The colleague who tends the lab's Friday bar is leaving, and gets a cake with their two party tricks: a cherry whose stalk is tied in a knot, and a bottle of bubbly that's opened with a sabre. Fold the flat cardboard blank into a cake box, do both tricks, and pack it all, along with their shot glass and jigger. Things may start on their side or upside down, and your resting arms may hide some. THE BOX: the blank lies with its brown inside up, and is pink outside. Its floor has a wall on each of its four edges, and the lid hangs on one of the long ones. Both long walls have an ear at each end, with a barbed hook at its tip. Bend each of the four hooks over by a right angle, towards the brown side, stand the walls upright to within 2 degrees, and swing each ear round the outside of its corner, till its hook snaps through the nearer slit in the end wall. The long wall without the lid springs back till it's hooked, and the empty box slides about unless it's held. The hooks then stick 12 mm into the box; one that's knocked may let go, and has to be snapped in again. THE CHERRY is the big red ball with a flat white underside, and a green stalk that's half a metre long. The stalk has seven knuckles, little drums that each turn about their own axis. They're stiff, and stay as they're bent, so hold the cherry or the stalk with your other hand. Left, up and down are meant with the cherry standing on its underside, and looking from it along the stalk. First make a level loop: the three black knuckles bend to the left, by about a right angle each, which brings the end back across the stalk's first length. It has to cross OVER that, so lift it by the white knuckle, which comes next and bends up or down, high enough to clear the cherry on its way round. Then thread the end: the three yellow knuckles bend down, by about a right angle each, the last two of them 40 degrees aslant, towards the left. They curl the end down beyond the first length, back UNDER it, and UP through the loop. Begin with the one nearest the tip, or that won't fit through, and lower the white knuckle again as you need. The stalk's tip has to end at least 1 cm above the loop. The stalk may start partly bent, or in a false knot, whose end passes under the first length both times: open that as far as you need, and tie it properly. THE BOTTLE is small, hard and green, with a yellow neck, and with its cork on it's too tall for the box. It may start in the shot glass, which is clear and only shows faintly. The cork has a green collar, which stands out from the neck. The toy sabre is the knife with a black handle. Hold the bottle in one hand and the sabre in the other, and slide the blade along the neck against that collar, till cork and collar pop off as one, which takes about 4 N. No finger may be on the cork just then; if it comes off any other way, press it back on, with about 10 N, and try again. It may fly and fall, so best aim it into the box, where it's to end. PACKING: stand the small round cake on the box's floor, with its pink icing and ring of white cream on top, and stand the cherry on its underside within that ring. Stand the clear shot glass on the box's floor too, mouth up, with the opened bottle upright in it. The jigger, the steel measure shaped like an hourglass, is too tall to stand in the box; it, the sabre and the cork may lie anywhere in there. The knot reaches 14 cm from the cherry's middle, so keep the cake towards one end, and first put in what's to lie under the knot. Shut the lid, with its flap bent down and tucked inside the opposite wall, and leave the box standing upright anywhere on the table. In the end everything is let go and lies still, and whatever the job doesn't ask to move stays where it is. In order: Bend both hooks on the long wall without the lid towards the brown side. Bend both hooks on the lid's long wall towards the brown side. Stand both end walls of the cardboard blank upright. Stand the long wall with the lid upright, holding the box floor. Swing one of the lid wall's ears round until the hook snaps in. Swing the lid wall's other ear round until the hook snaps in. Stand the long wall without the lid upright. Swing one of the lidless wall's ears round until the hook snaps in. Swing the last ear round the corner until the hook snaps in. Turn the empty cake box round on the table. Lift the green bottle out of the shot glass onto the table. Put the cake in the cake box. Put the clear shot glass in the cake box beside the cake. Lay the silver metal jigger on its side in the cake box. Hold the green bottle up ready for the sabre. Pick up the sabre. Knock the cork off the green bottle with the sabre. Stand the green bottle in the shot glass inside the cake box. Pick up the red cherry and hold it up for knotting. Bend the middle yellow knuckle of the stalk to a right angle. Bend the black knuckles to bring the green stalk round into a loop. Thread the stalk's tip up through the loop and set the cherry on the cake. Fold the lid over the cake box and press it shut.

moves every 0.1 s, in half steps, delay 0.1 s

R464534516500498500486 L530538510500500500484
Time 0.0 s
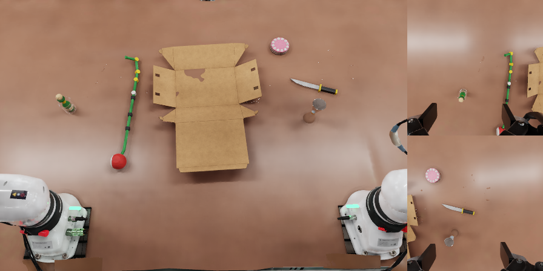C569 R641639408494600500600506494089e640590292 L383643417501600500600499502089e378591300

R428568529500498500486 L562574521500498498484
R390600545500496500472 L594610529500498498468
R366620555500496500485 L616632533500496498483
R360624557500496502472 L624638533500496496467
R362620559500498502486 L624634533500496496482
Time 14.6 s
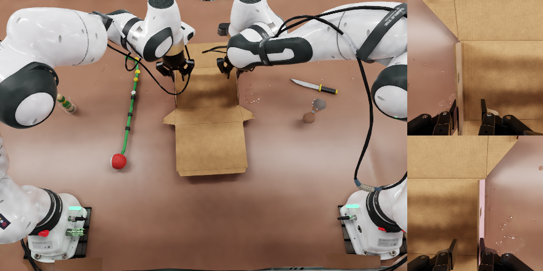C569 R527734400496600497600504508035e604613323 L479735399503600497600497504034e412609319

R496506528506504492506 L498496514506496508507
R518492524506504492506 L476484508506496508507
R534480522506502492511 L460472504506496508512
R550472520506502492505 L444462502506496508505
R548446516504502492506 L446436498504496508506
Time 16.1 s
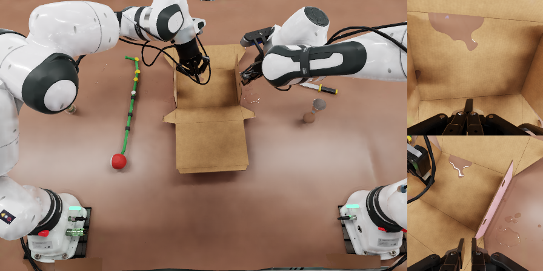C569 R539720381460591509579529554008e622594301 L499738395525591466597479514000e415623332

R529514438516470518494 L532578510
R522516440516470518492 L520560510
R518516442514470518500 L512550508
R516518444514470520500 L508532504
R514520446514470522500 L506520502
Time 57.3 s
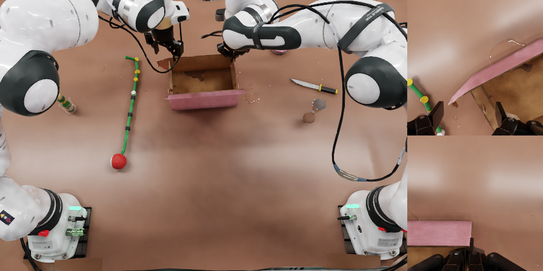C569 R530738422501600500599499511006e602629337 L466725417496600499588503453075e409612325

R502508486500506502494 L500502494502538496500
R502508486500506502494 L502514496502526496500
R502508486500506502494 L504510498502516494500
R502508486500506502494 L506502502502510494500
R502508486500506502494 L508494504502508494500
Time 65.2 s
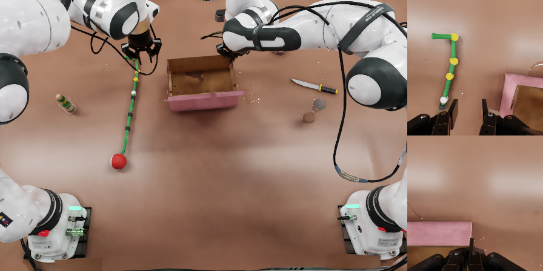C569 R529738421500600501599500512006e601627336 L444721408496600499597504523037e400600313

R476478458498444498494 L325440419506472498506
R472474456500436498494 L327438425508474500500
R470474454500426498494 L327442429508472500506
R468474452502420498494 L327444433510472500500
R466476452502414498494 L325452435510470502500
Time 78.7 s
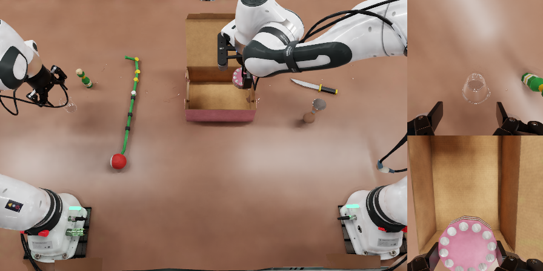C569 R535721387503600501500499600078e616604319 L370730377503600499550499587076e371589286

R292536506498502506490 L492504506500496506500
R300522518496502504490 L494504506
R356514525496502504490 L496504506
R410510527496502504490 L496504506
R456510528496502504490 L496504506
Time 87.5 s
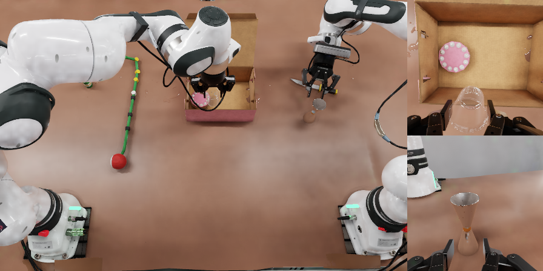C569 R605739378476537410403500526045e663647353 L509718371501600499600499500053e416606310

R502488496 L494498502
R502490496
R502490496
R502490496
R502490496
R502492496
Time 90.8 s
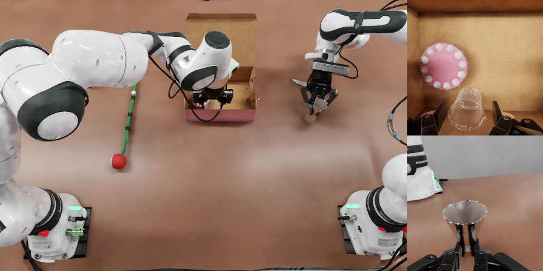C569 R604743363479537409402500522020e666640350 L509741373497600497600503499066e423616317

R494504502 L492364488
R494504502 L446376500488524508500
R496502500 L398396511474550518500
R496502500 L354432529466564524500
R496502500 L332458543464566524500
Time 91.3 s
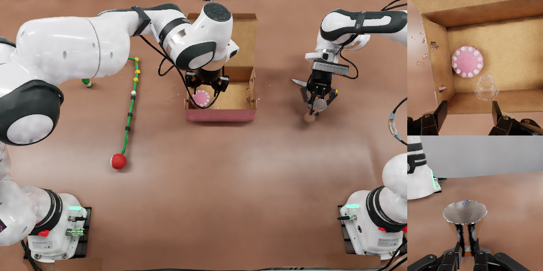C569 R603743363479537410403500523020e667640349 L499719375488599494598511483066e417608313

R490466502504504496490 L326484549466562520495
R486428504508502492490 L324498547470560520495
R452396512534502478490 L324506543472558518494
R420376519558500464490 L322510541474556518500
R386378523572498455490 L318518537476554518500
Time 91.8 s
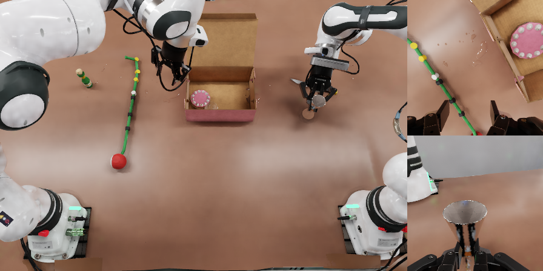C569 R599736366478545413403501525020e666634346 L465715387468593483581518443061e410607318

R368386519578496451490 L314524536476554518500
R356408521578496449490 L314530532476554518500
R350428529576498451490 L314534532476556518500
R346450541576500453490 L318544531474558520500
R342462553576500457490 L322552533474560518500
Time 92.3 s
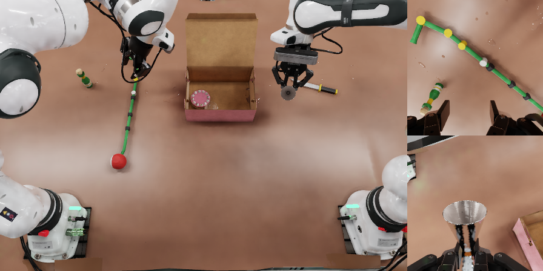C569 R568717371502586449406519528020e643608330 L426720399446583484549516415060e403607322

R338480559576500457490 L330568533472564520500
R333492567578502457490 L336582533470568520500
R345518567580502457490 L356600523472562518500
R353542561580502457490 L376616513474554514500
R402544543552504470490 L424592501480536508500
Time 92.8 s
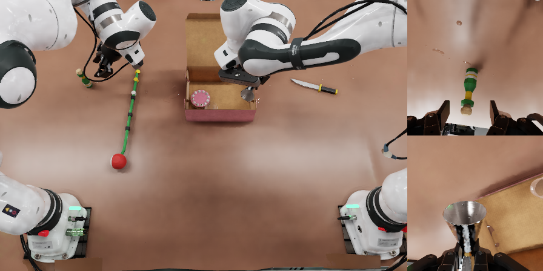C569 R543716379528596498411527538020e622607326 L396729407430572495514507401060e400608325

R444534532524506484490 L466564494488520500500
R480518532506508494490 L496534494494512496500
R500498540500508498490 L508516496498508494500
R504490534500506498490 L508510494498506494500
R500490522 L508510492498504494500
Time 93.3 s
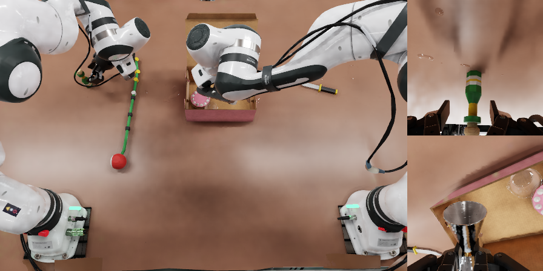C569 R533722382537592514414528543020e609613327 L388738407427569498504501400060e399610329

R496494512 L508510492498504494500
R496494510 L508510492498504494500
R496496510 L508510492498504494500
R496494510 L508510492498504494500
R496494510 L506510490498502494500
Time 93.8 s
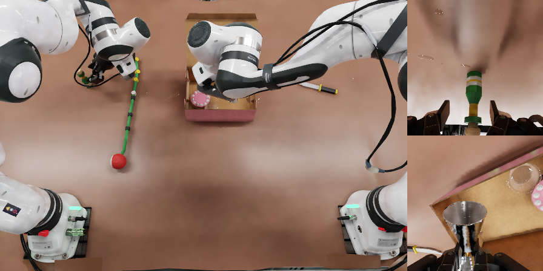C569 R533721382536592514414527544020e610613328 L389738407428569499503501400060e399610329

R496496510 L504508490
R496496510 L500504490
R496494510 L498502492
R496494510 L498500494
R496496510 L498500494
R496496510 L498500494
R496496510 L498500494
R496496510 L498500492
R496496510 L498500492
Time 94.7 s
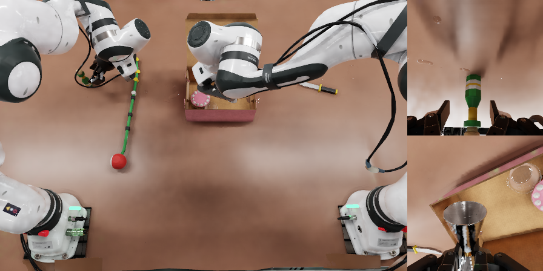C569 R534721382537592514414528544020e610613328 L389739407428570499502500400060e399610329

R494496508 L498500494
R492500506 L500498494
R492502504 L500498496
R494502502 L500498496
R496500502 L500498496
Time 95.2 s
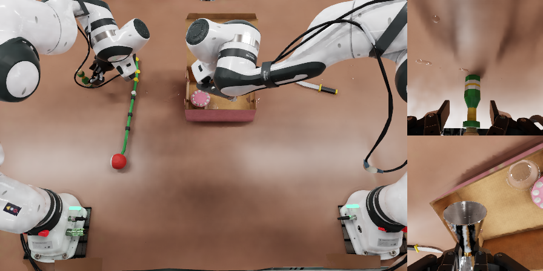C569 R533721383538592513415528545020e609614328 L389739407429570499502500400060e398610329

L500498496
L500500496
L500500496
hold
hold
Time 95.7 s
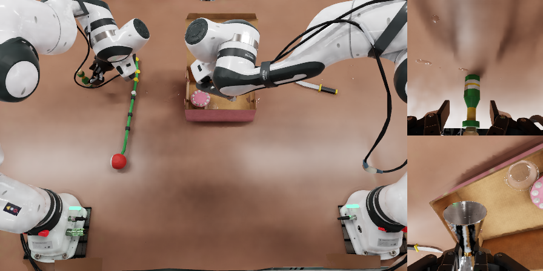C569 R533720383538592513415529544020e609614329 L389739407429570499502500400060e398610328

hold
hold
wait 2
R498530498498498500490 L488518498
R494560496 L474536496
R494588498 L462546498
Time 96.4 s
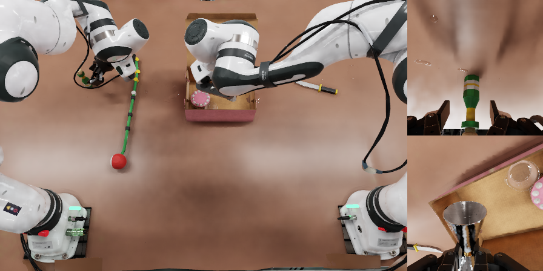C569 R533722383538591513415530544020e608616329 L389740406429571498502500400060e398610328

R492608498 L454552502
R492612498 L450554506
R492608498 L452556510
R492590498502504506490 L466544512504500506500
R492572498502504506490 L480532512504500506500
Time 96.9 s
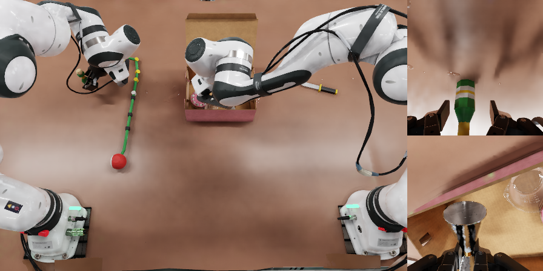C569 R533742383540591512415532541020e604623334 L381747404431572497502498400060e396611330

R492554498502504506490 L492520512506500506500
R492544500504504506490 L496514514506500506500
R490528500504504506490 L496510514506498506460
R490516500504504506490 L496512512506498506460
R490506500504504504515 L496512512506498506460
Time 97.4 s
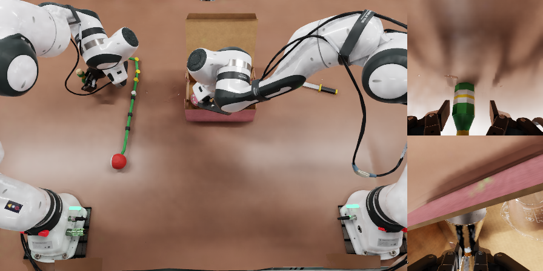C569 R533750383539591511414532541020e603628337 L380749404431572497501497400051e395612331

R490502500504504504515 L498510512506498506460
R492502500504504504515 L496512512506498506472
R494502498504504504507 L496512512506498506472
R500482494504504504500 L498512512506498506472
R504458490504504504500 L498510512506498506490
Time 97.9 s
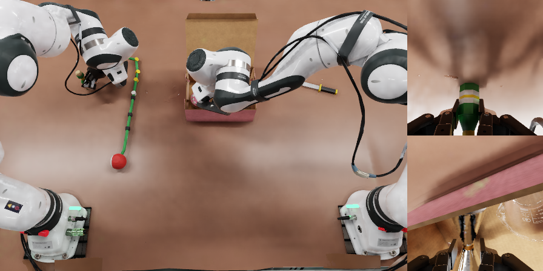C569 R533750383539591512414531541035e603627336 L380749404431572497501497400029e395611331

R504418490502504504500 L498486512506498506490
R506380488 L496462512506498506490
R512348486 L496436512506498506490
R514334484 L496414510506498506490
R558354490502530510500 L498428506504498506490
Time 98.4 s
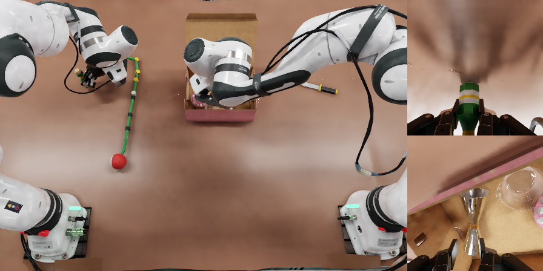C569 R531732384538591514414530542035e607620333 L380744406430572499501499400029e395610330

R598380497504556518500 L498450500
R648420505508574522500 L500476492
R684450510510582522500e609388403 L498494490
R700478508512580522505 L500500490
R704494504512578520505 L500500494
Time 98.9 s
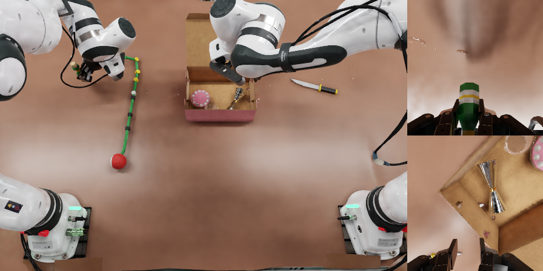C569 R548715388531595503430521568035e619607325 L379738406430571500501501400029e394607326

R702504500514574518506 L502498496
R700512500514574518500 L502496498
R696522500516574518500 L502496498
R692528502516574518500
R688540502516576518500
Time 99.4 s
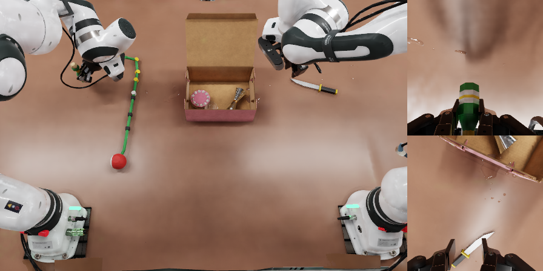C569 R583717394520598496463511592041e631596311 L379738406430571500501501400029e394607326

R682548503516578518500
R674562503514582518500
R666574503514586520500
R630592499514578520500 L504500502
R594606497512568518500 L504500504
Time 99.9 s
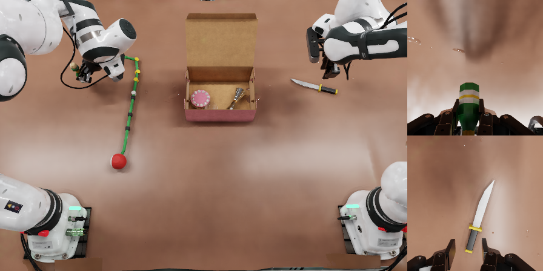C569 R616728398507600497506503600041e638594307 L379737405429570499501500400029e394607326

R546584490508548514500 L502502506
R514556490504532510500 L500502506
R500524492504520506500 L498502504
R500504494504514502500 L498504504
R504496496504512500500 L498504504
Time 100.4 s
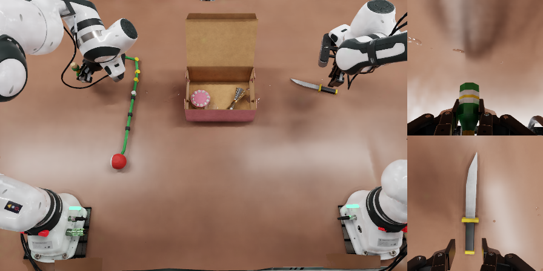C569 R624740398501600498526502596041e643596313 L380737405429570499501500400029e394607326

R504496496504512500500 L498504504
R504496496504512500500 L498504504
R504496496504510500500 L498504504
R504496496504510500500 L498504504
R504496496504510500500 L498504504
R504496496504510500500 L500504504
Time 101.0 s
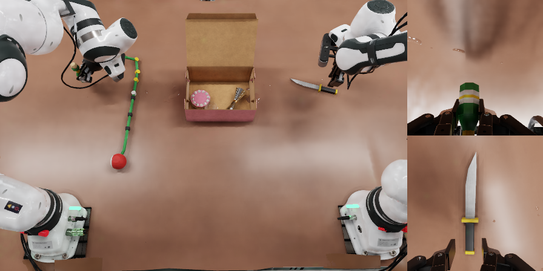C569 R624740398501600498527502596041e643596313 L379737405429570499502500400029e394607326

R504496496504510500500 L502504504
R504496496504510500500 L502504504
R504496494504508500500 L502504502
R504498494504506500500 L502506502
R506498490 L502506502
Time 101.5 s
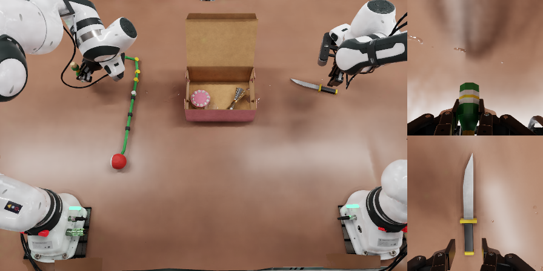C569 R624740399500600499530501595041e643596313 L379737406429570499502500400029e394607326

R506498490 L500506502
R506496490 L500506502
R506496490 L500504502
R506496490 L502504502
R506496490 L502504502
R506496490 L502504502
R506496490 L502504502
R506494492 L500504502
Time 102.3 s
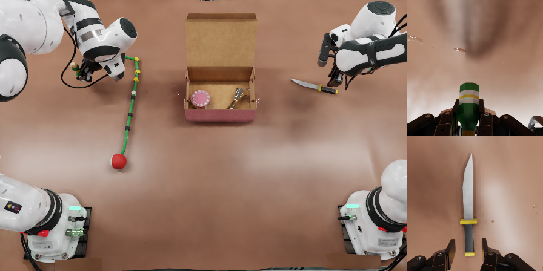C569 R624740398500600500531500595041e642596312 L379737406429570499502500400029e394607326

R506496496 L500504502
R502496498
hold
hold
hold
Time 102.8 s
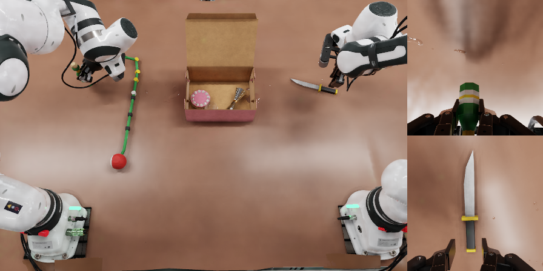C569 R625740397501600500531499595041e642596311 L379738406429570499502500400029e395607327

hold
R502524502
R504548500
R504566500
R504580500
R502586504
R498586504
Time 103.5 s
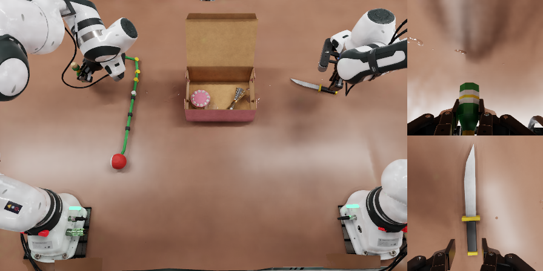C569 R626746396501600501532498595041e644597314 L379738406429570499502500400029e395607327

R496566506
R494546508
R496528512
R498518516
R498516516
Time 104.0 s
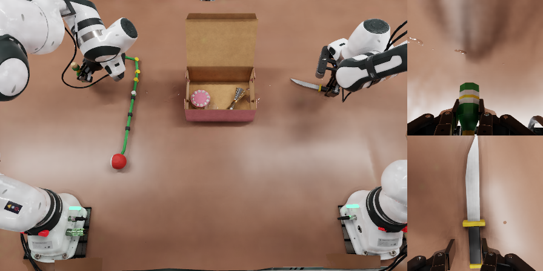C569 R625753395500600501532500595041e646600320 L379738406429570499502500400029e395607327

R498516514
R498516514
R498516514
R498516514
R500516514
R500518514
R498518512
R498518510
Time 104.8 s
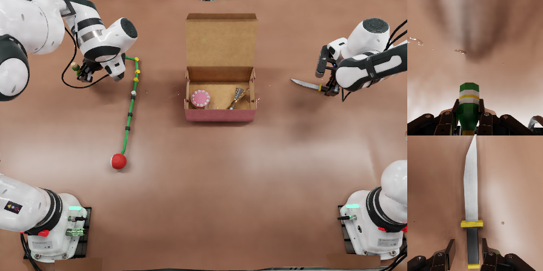C569 R625753395500600501532499595041e645600320 L379738406429570499502500400029e395607327

R498516508
R498516508
R498514508
R498512508
R500510506
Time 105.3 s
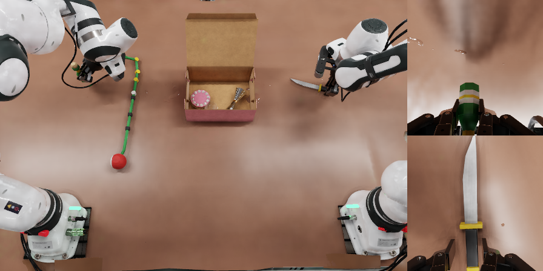C569 R625754396500600501532499595041e645601321 L379738406429570499502500400029e395607327

R500508506
R500508504
R500508504
R500508504
R500508504
R500508504
R500508504
R500506504
R500504502
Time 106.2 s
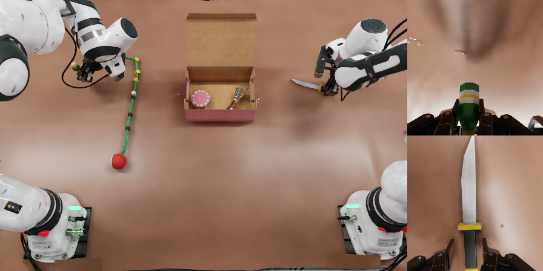C569 R625754396500600501531499595041e646601322 L379738406429570499502500400029e395607327

hold
hold
hold
hold
R500498498498500500460 L548492488496506480490
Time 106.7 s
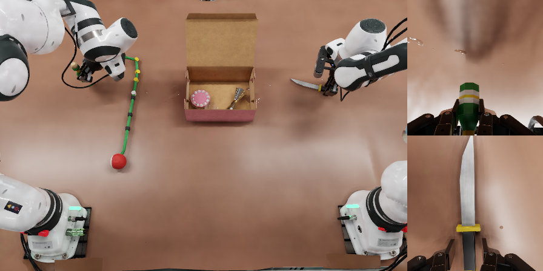C569 R625755397500600500531500595041e646602323 L379738406429570499502500400029e395607326

R500498498498500500460 L598484477492512462490
R500498498498500500461 L648474467490518444490
R500498498498500500477 L672464459491520434490
R500498498498500500483 L676460453491522430490
R500500498500500500483 L670462453491522430490
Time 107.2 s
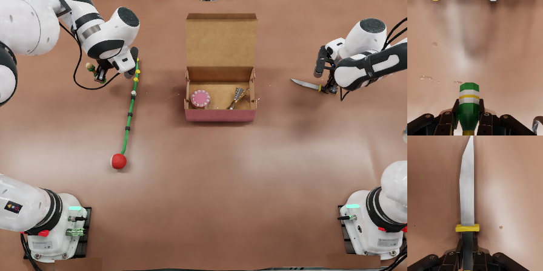C569 R625755397500600500531500595017e646602323 L402735402449586498494495400029e393602320

R498500498500500500483 L666466455491520430490
R498498498 L666470457491520430490
R498474498 L668470461491520430490
R498448498 L668470463491520432490
R498424498 L670470465493520432490
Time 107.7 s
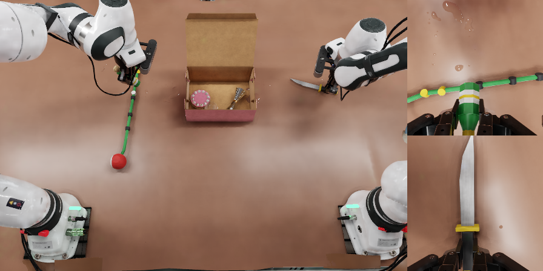C569 R625755397501600500531500595017e646601322 L437728393493600494478493403029e390596310

R502404496 L670468467493518432490
R480386496510476506490 L670468469493518432490
R456376494518454512490 L668468471493518432490
R420390489526436516490 L672470475491516432490
R398408483530426516490 L676474479491516432490
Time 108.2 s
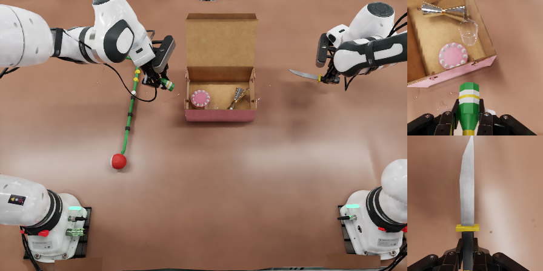C569 R618739400494600503520498598017e642597313 L471720383535592485463500407029e391596309

R376436485534422516490 L684474486489516430490
R362458491536418518490 L690474492487516428490
R352478497538418518490 L694472496487516428490
R346488503538420520490 L696468498485516426490
R346488507536422520490 L696464500483514424490
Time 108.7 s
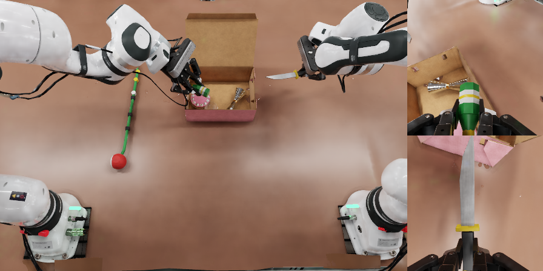C569 R590728400476596515470478593017e636593305 L503714373566570473452512413029e393602319

R348490513534422522490 L694460500483514424490
R396492517524446516490 L684458504481512426490
R446496522516472512490 L674456509481512428490
R466492502508490508490 L624466523484504448490
R462484478506498506490 L578476535488498466490
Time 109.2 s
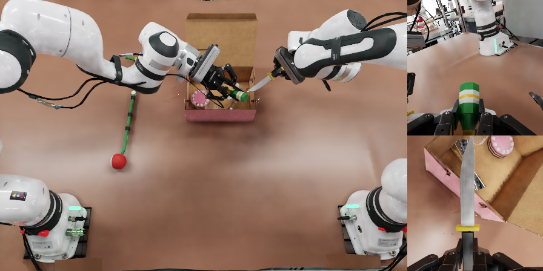C569 R566727399461591516441462571017e635595310 L535709365583537458447525419029e396618337

R444474456506500504490 L540482540492494480490
R436470441506500500490 L520476536494492486490
R443468436508502498490 L512474532494492490490
R451468432508504494490 L510476528494494492490
R478474452508506494490 L508480526496494492490
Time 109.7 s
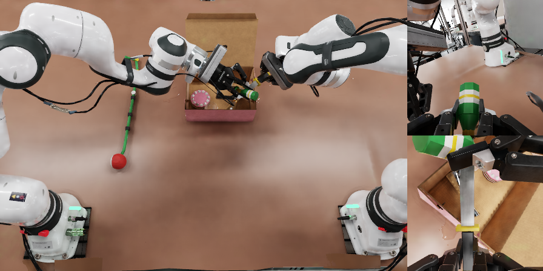C569 R552724390456589513440460570017e633595308 L541709366585529456449527419029e399627343

R504482472508508492490 L506482528496494492490
R524488492508508494490 L506484528496494494490
R532494502508508494490 L506484528496494494490
R530496504506508496490 L506484528494494494490
R528496504506506496490 L506484526494494494490
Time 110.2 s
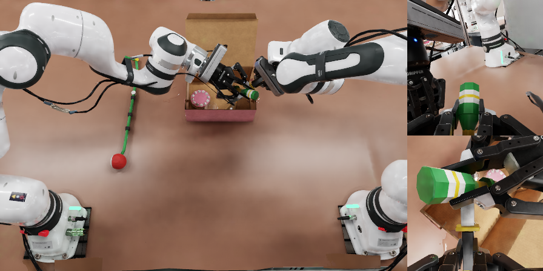C569 R547721385457589514440460570017e630593303 L541709366585528456449528419029e399627343

R528496506506506496490 L506484526494494494490
R528496506508506496490 L506484526494494494490
R528496506508506496490 L506484526494494494490
R528496506508506496490 L506484526494494494490
R528496504506506494490 L504486524494494494490
R528496504506506494490 L504490518494494494490
R526494504506504494490 L502496512496496496490
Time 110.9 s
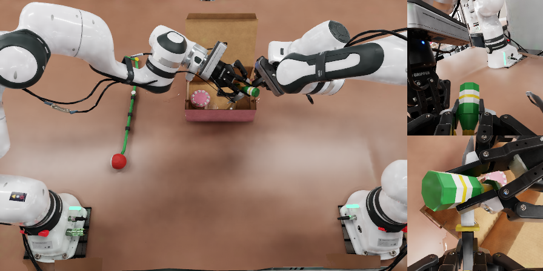C569 R548722385457589515441460570017e630593303 L542707369587527457451528417029e398627343

R524494504506504496490 L500498506
R522494504506504496490 L502498504
R522496504506504496490 L500498504
R520496504506504496490 L500498504
R520496504506504496490 L500498504
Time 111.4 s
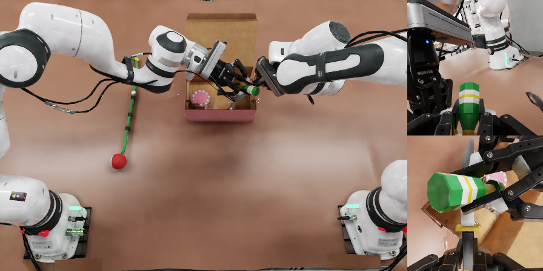C569 R548721385457589515441460570017e630593302 L542707369587526458451527417029e398628344

R520496502504504496490 L500498504
R520496502504502496490 L500498504
R520496502504502496490 L500498504
R520496502504502496490
R520496502504502496490
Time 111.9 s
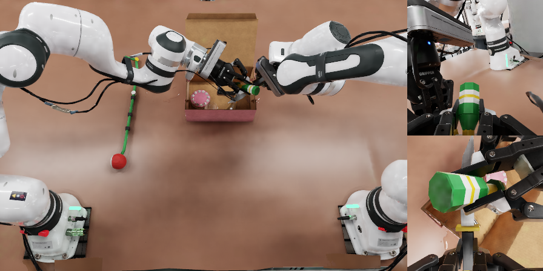C569 R548721385457589516441460570017e630593302 L542707369587525458452527417029e397628344

R520496502504502496490
R518496502504502496490
R514496502
R508496500
hold
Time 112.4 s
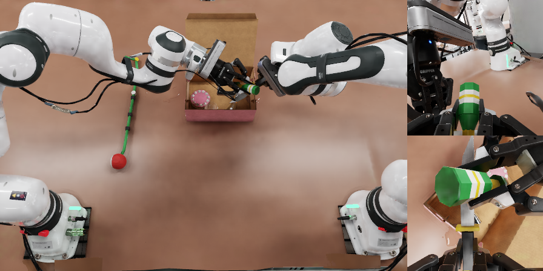C569 R550721386459590517441460570017e629592300 L542707370587525458452527416029e397628344

hold
hold
hold
hold
R492494502
R486488506498496502490
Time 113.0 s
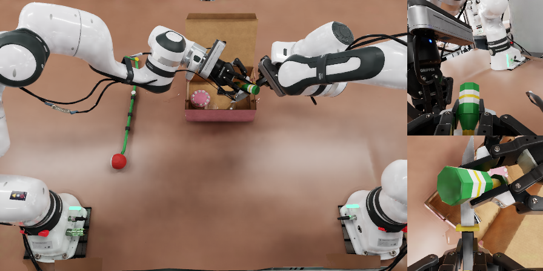C569 R551721386459590518441459570017e629592299 L542707370587525458452528417029e397628344

R482482508496494502490
R478476512494494502490
R476474514494492502490
R476472516494492502490
R484480514496494500490
